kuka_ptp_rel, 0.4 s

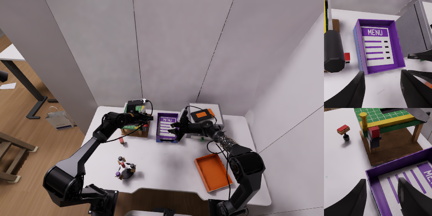R joints 20 106 -67 73 41 -105, 373 -20 186, 27 79 -55, 95 -32 0, 35. L joints -22 80 -69 -15 41 -14, 352 124 296, 55 -41 -73, -13 -90 40, 40. Camera -99 12 972, 62 4 -79, 8 -100 2

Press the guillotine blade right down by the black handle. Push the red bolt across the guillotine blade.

R: PTP_REL {A1 3.05, A2 21.16, A3 -29.13, A4 -3.84, A5 12.60, A6 2.65}
R: GRIP(36.3)
L: PTP_REL {A1 2.83, A2 1.17, A3 -4.33, A4 5.50, A5 5.75, A6 2.70}
L: GRIP(40.0)
